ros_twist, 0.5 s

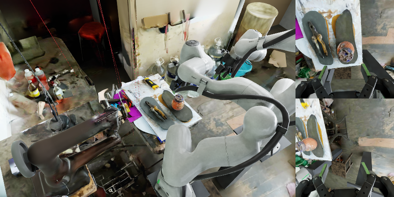R 364 -270 180, 5 41 -91, 0 -91 -41, 90. L 377 21 198, 0 6 -100, 0 -100 -6, 90. Camera -266 591 1173, 55 -30 -78, -47 -88 1

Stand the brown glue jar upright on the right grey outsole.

finished: true
